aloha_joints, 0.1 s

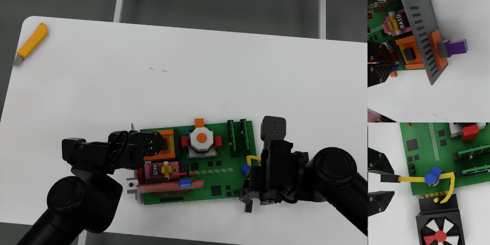R joints -31 -37 55 -101 -137 40 -88, 300 -114 90, -9 2 -100, -2 -100 -2, 28. L joints 4 33 -24 -118 139 -28 57, 410 132 109, 41 -40 -82, 91 8 41, 0. Camera 128 38 1158, 31 3 -95, 10 -99 0
[0.062, 0.577, -0.427, -2.061, 2.432, -0.488, 0.988, 0.00, -0.538, -0.645, 0.961, -1.765, -2.386, 0.694, -1.536, 0.28]

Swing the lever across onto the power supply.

[0.062, 0.577, -0.427, -2.061, 2.432, -0.488, 0.988, 0.00, -0.582, -0.618, 0.992, -1.700, -2.458, 0.688, -1.570, 0.27]
